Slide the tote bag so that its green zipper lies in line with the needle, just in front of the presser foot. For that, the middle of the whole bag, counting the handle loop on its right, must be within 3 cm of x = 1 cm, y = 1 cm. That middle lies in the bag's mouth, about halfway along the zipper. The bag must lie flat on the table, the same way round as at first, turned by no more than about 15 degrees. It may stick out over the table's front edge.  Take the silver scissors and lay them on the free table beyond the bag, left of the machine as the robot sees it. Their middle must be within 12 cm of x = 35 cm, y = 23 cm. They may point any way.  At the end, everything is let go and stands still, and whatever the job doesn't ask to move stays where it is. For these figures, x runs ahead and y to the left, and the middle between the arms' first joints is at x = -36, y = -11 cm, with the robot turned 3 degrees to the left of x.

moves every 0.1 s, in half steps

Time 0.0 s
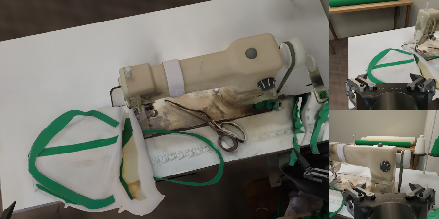C571 R589744321454525585588499548102e611704170 L426745280505558581600502492102e456697135

R492504498496500499491
R484510496493502496491
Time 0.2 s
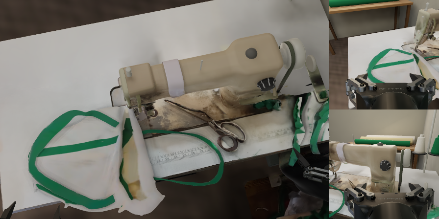C571 R588745321455527585588499547098e611703170 L426745280505558581600502492102e456697135

R471516493487502495494e532470496
R461520490483502494500e542464498
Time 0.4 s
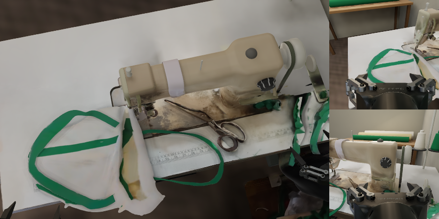C571 R586747320457532584589499546094e614701170 L426745280505558581600502492102e456697135

R442528484476500490491
R434532484472502487492
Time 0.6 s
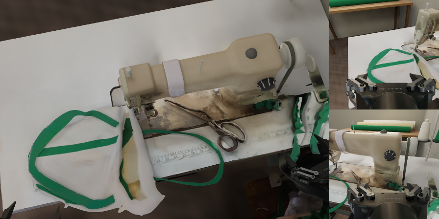C571 R581752318460542581590500545090e616699170 L426745280505558581600502492102e456697135

R428526484474502489485
R427524486474502489489e531514526
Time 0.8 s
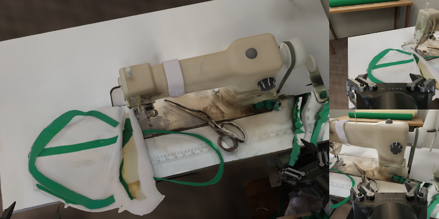C571 R575756317464553577590500543082e617701171 L426745280505558581600502492102e456697135

R429526489474502489484e534526539
R425526486474502489489
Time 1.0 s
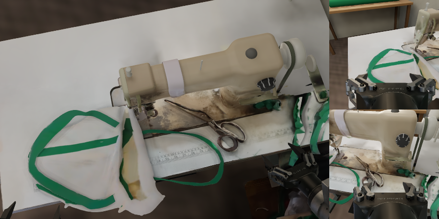C571 R569760315468562571591500541073e621703176 L426745280505558581600502492102e456697135

R427526488474502489484
R426524490474502489489e685492700
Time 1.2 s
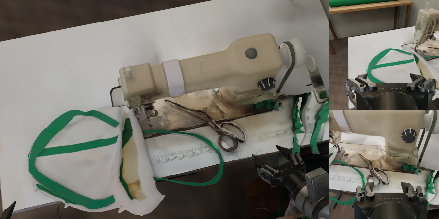C571 R564761315470566569592502538066e625706181 L426745280505558581600502492102e456697135

R429540478469498482484e685490768
R427550470464498479489e621512787
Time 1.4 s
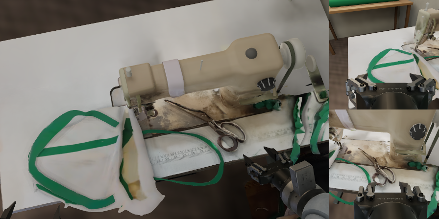C571 R558763315472572564593504537058e641706200 L426745280505558581600502492102e456697135

R438550468466498477487e556528757
R452546476470498478492e508538710
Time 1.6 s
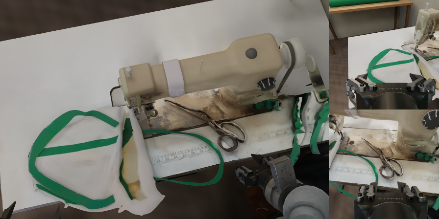C571 R551769310478582552593502535048e647710227 L426745280505558581600502492102e456697135

R463528491481496485491e480536639
R468514503490498491495
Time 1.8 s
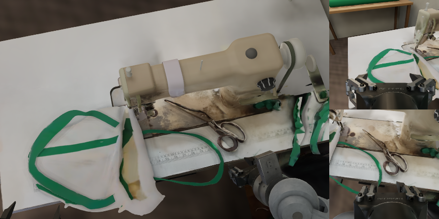C571 R547771310482586547593500536043e645713239 L426745280505558581600502492102e456697135

R477510501493500496500
R482506500494500499500e489506545
